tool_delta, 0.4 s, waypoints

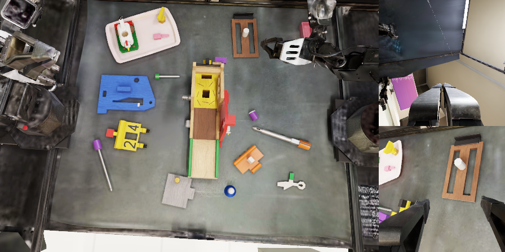R 230 738 425, -48 61 63, 86 46 22, 60. L -194 377 201, 86 -48 -16, -48 -88 6, 0. Camera 863, 0 97 25, 100 0 0

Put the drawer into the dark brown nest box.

R475643474448502480499 L500500500500500500500
